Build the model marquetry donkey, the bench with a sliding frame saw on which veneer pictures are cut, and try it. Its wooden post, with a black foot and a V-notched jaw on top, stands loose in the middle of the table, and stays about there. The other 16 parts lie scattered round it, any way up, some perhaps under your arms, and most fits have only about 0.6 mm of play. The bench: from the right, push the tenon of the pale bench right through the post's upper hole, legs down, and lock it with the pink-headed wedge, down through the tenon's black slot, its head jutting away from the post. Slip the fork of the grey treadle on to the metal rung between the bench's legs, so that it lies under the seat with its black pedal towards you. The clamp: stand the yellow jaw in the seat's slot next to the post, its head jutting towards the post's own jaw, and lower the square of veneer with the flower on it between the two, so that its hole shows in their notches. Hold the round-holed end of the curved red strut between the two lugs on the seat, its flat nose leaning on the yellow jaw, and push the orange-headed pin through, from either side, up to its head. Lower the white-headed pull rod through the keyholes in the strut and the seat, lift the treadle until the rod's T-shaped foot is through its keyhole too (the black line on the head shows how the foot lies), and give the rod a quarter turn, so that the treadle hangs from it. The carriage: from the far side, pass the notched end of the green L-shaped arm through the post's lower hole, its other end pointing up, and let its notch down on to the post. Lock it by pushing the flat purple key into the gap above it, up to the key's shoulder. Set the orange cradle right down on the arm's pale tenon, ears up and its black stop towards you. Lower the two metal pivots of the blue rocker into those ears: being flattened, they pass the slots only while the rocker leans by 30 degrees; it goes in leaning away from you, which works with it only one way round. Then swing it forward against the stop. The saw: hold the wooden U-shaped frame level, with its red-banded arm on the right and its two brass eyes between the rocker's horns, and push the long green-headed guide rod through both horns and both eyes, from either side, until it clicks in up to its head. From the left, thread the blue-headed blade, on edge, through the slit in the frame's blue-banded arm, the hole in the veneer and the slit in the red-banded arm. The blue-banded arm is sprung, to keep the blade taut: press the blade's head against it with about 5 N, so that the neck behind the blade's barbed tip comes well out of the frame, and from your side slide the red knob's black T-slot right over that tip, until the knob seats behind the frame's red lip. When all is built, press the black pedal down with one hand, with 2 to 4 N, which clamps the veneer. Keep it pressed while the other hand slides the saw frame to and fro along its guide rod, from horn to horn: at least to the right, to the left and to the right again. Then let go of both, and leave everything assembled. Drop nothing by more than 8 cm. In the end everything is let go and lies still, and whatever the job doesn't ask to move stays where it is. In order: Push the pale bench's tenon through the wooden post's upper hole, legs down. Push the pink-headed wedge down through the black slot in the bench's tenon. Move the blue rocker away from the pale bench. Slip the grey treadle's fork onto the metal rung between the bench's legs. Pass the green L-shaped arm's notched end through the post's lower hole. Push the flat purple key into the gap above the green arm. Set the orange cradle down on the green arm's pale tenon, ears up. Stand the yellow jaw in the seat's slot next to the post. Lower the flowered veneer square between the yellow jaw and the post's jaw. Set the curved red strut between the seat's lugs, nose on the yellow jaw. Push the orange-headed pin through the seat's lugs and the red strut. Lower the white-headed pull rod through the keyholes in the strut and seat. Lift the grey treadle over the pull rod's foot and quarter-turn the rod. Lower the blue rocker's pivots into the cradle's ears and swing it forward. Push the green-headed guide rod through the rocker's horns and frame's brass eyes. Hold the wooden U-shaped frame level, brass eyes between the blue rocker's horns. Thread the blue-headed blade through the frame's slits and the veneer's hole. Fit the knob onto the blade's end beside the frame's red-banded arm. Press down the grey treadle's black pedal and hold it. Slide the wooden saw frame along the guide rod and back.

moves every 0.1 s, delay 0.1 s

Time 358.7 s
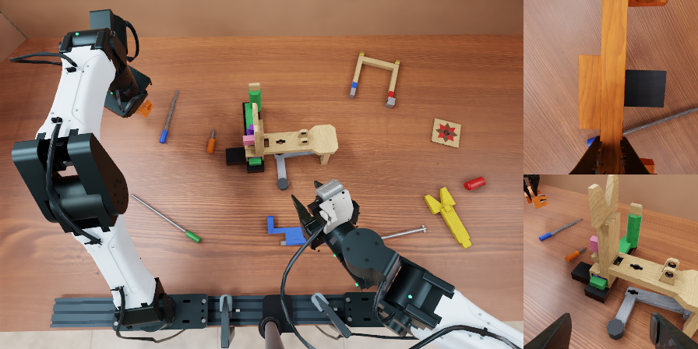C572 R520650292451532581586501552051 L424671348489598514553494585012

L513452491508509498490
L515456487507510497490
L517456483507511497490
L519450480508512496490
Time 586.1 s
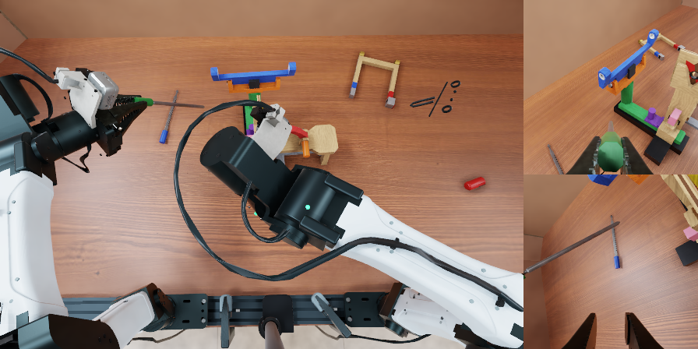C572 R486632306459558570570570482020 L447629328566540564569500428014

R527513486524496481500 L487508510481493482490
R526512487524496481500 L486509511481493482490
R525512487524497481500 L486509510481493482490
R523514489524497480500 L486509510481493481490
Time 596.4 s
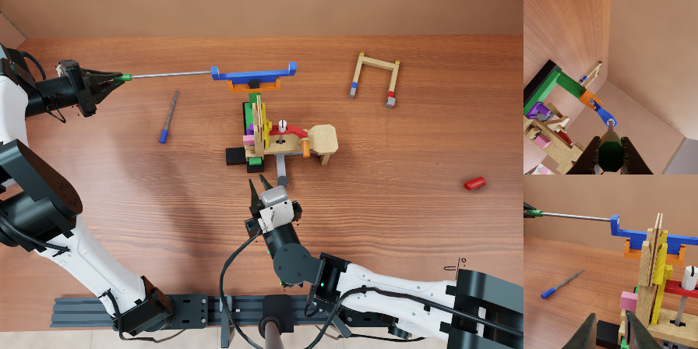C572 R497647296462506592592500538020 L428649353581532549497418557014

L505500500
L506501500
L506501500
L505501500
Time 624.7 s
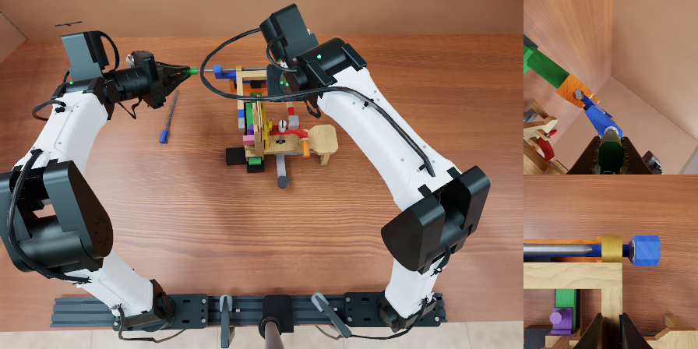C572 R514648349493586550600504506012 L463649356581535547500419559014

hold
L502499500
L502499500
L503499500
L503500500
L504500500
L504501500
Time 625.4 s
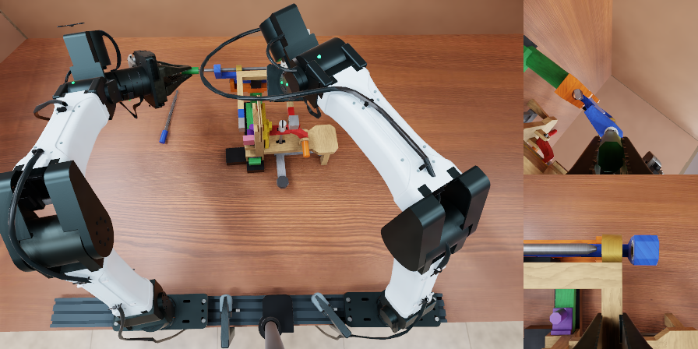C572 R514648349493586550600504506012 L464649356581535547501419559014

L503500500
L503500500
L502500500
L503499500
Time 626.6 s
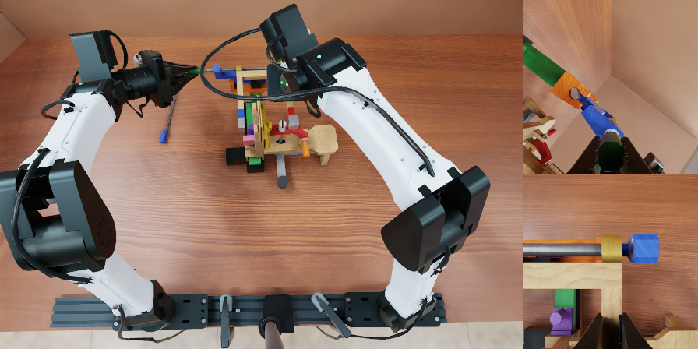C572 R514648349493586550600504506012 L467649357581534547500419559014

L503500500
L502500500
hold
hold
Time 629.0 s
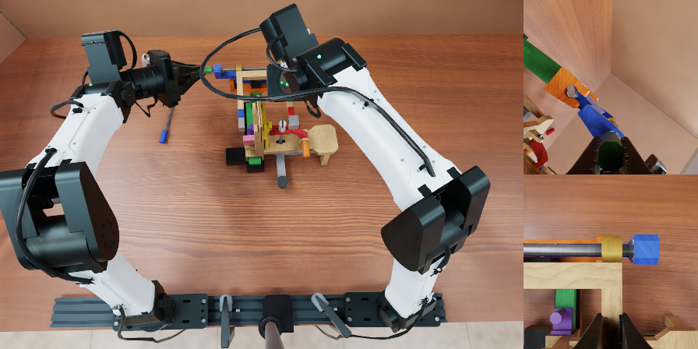C572 R514648349493586550600504506012 L470649357582534546500419559014

L505499501
L503499501
hold
hold
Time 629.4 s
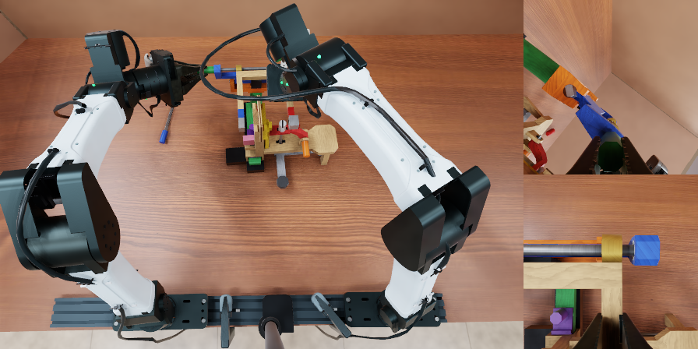C572 R514648349493586550600504506012 L472649357582534546500419559014

hold
L501499500
L502500500
L503499501
L504499501
L504500501
L505500501
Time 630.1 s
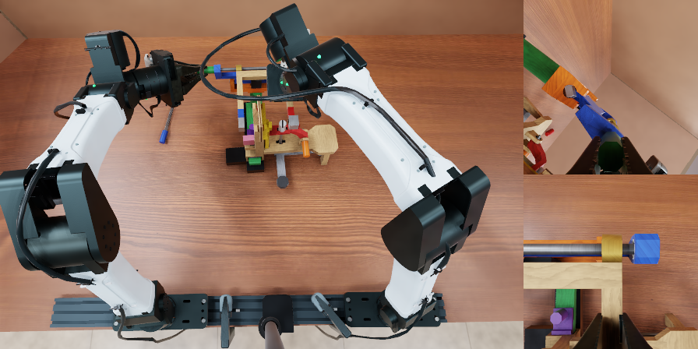C572 R514648349493586550600505506012 L472649357582534547500419559013

L505500500
L505500500
L505500500
L505500501
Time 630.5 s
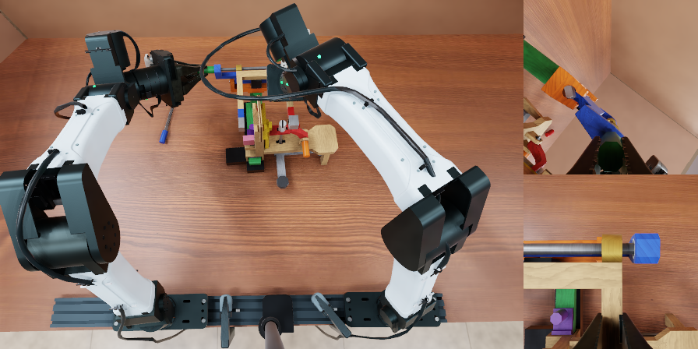C572 R514648349493586550600505506012 L472649357581534547500419558013

L505500501
L504500501
L504500500
L504500500
L504500500
L503500500
L503500500
L503500500
L503500500
L503500500
L503500500
L503500500
L502500500500500500523
L500500500500500500523
L499501499500500500516
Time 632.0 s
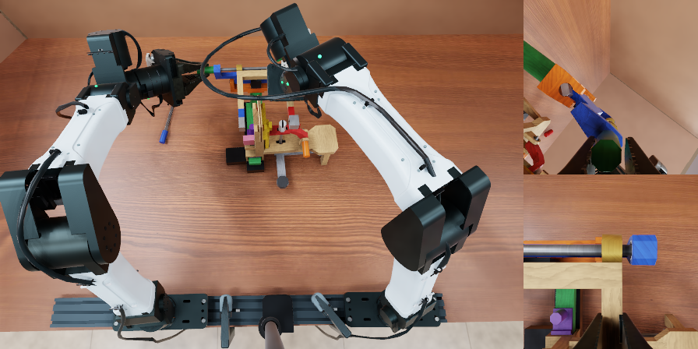C572 R514648349493586550600504507012 L475648357583533545501419559035

L488503502
L480501498
L475498493
L467495486501498502500
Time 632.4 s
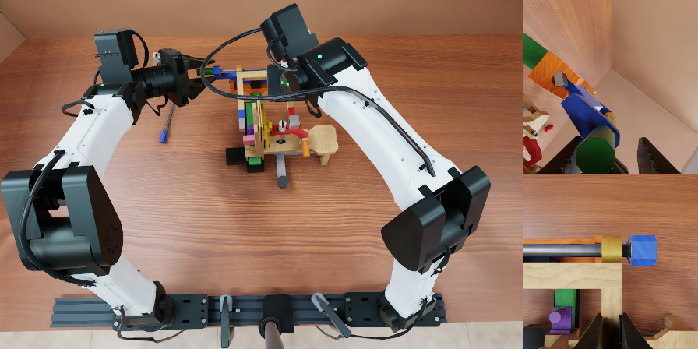C572 R514648349493586550600504507012 L476647355583533544500419559035

L460494482502498503500
L459504485508499510500
L463514488513501517500
L468523491516503522500
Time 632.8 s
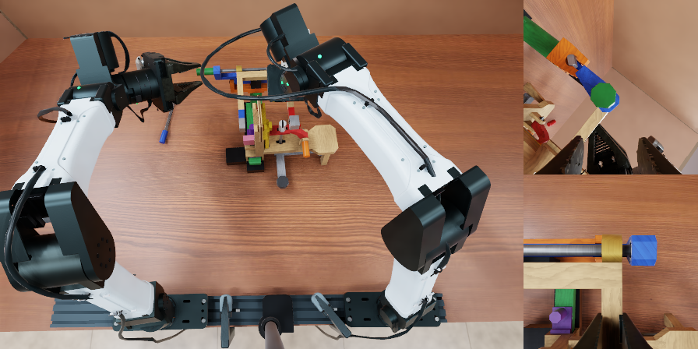C572 R514648349493586550600504507012 L469644350582536545504419558035

L467529494517503525500
L466531495517503527500
L466531495516503528500
R500500502 L466531494516503528500
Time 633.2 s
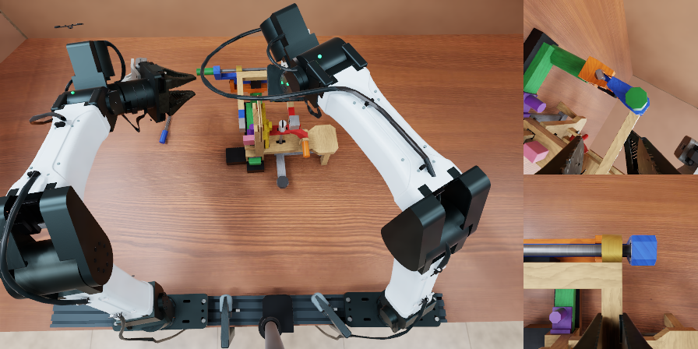C572 R514648349493586550600504507012 L465651347576545546524414545035

R500500502 L466531494516504528500
R500500503 L465532494515504528500
R500500504 L464532494515504529500
R500500504499500501490 L464531494515504529500
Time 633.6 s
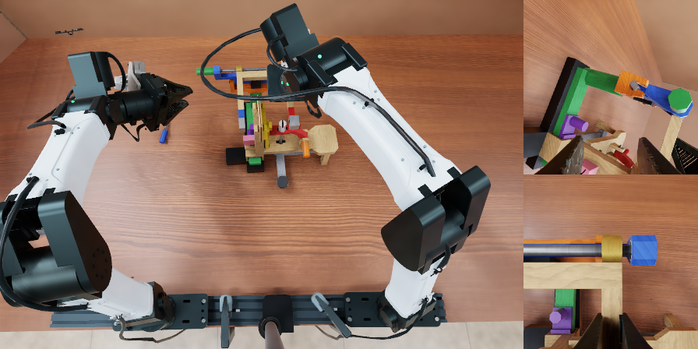C572 R514648349493586550600504507012 L460659345568555548545416531035

R501499504 L464530494515504529500
R501499504 L464530494514504529500
R501500504 L464531493514504529500
R501500503 L464531492513503529500
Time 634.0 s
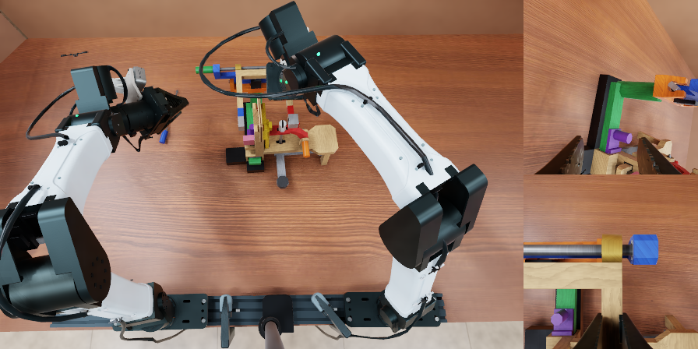C572 R514648350493586550600504507012 L455665343558561554565426514035

R501500502 L463531491512503529500
R501500502 L463531491511503529500
R501500502 L462531492511503529500
R501500502 L463531491510504529500
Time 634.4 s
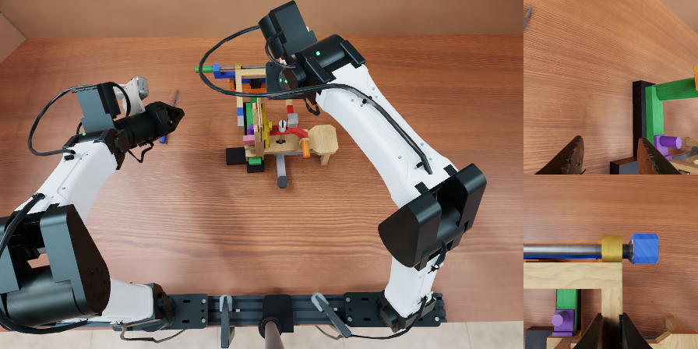C572 R514648350493586550600504507012 L451671342548564560579439502035

R502500502 L463531490510504529500
R502500501 L463531490510503530500
R502500501 L464530489509503529500
L468524490505501523500
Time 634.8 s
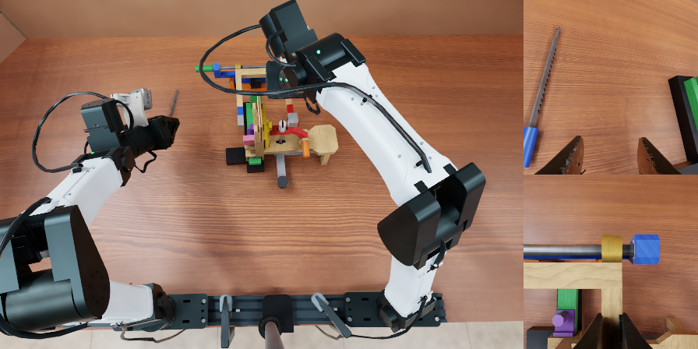C572 R514648350492587549600505507012 L445679340535565568592463488035

L469522490504501521500
L470520491505500520500
L470521489504500520500
L473519489501499516500
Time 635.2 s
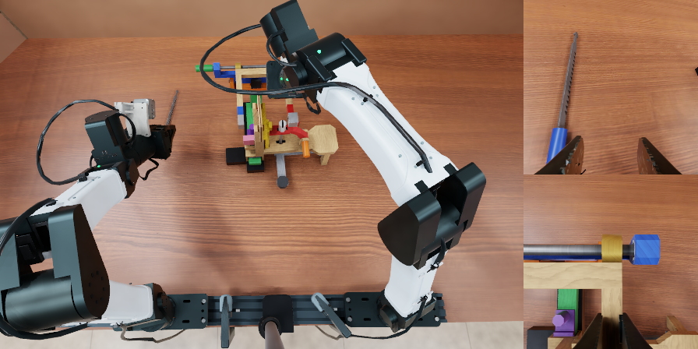C572 R514648350492587549600505507012 L442682339527563572596478482035

L474517490501499515500
L474515491502499515500
L474516490501499515500
L474517489501498515500
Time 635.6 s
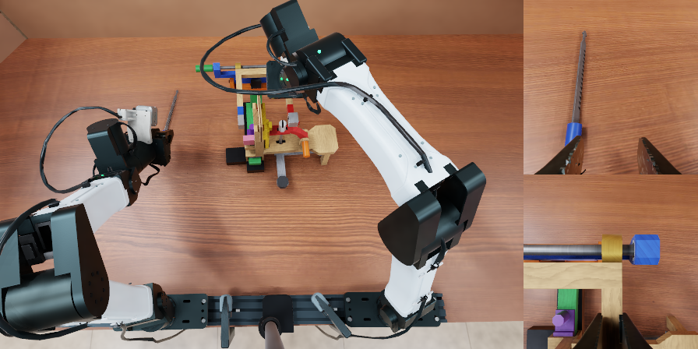C572 R514648351492587549600505507012 L440684338523562575597488480035

L474517490501498515500
L476516490499498512500
L478515492498497510500
L479513493497497508500
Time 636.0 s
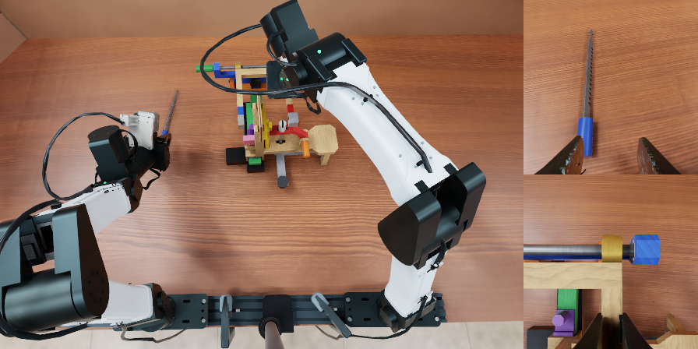C572 R514648351492587549600505507012 L438685337520561577597497478035

L480513493497496507500
L481513493497496506500
L481513493496496505500
L485511495497497504500
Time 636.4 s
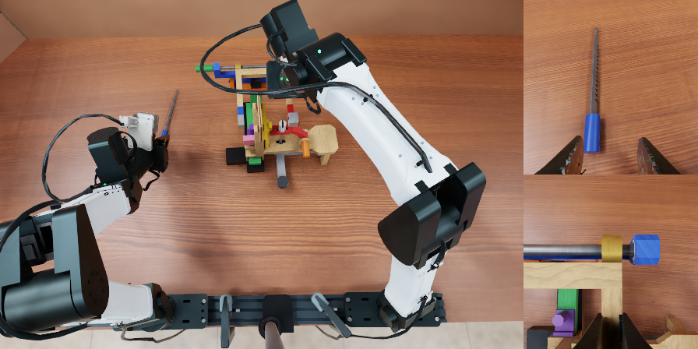C572 R514648351492587549600505507012 L435686336516562577598500480035

L491509497497499503500
L496508497
L499508497
L499505499
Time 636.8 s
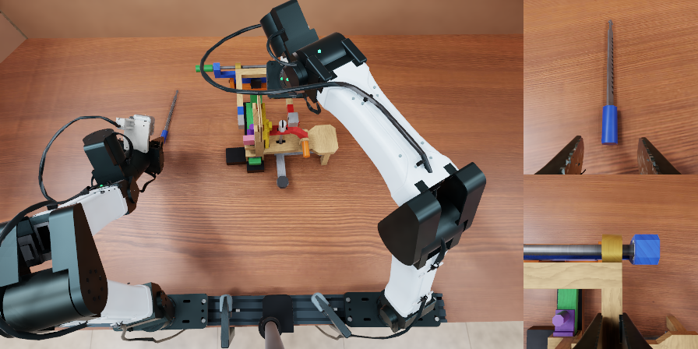C572 R514648351492587549600505507012 L433687335513563576598503481035

L500503500
hold
hold
hold
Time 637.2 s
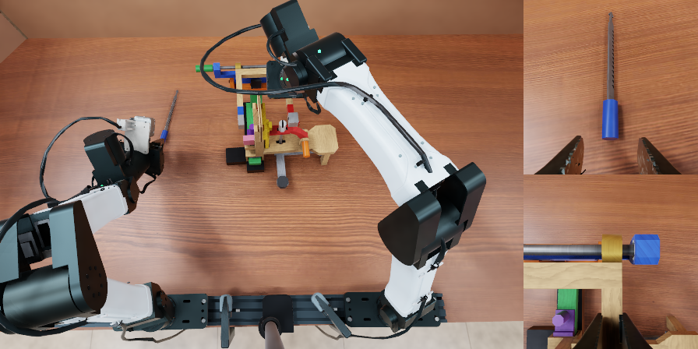C572 R514648351492587549600505507012 L433689335514564575598502481035

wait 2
L500498501
L500498501
L500498501
L500498501
L502503507496499501505
L503507512492499502505
L502508518489498504500
L504507520489498506500
L502503516494498505500
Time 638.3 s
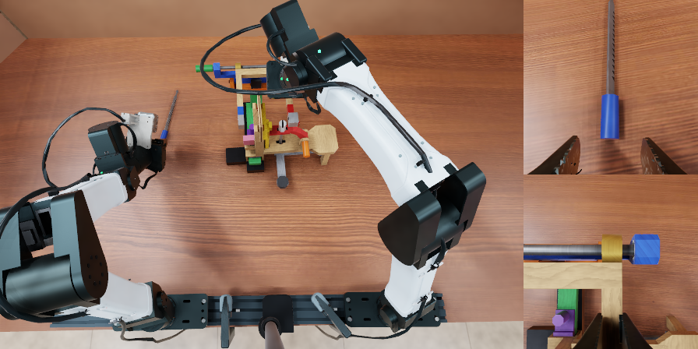C572 R514648351492587549600505507012 L434693337512575565598500481039

L500504513499498504500
L500507510
L502509510
L503506511
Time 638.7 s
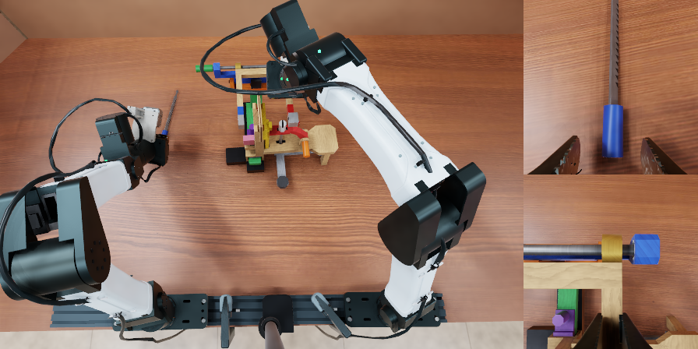C572 R514648351492587549600505507012 L433696339510577563598503482039

L503503512
L503500510
L503501510
L504501511
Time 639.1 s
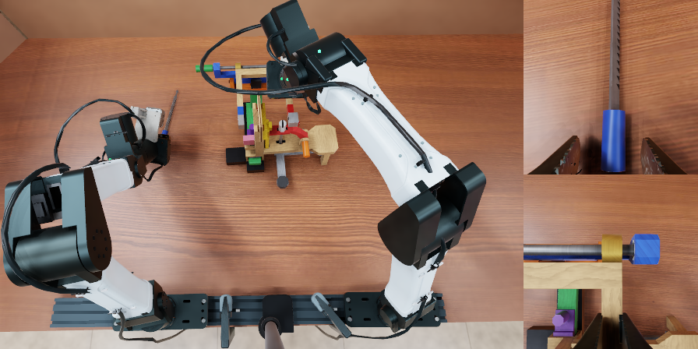C572 R514648351492587549600505507012 L433698340509577563598503482039

L504502511
L504500508
L503498507
L503498505
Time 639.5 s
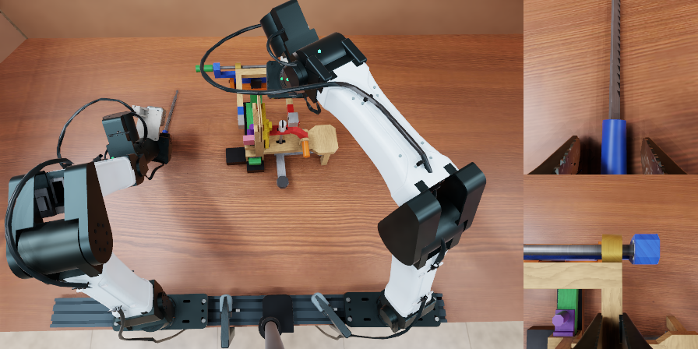C572 R514648351492587549600505507012 L433699342509577563598503482039

L503498505
L503498506
L503498506
L502498504
L501498503
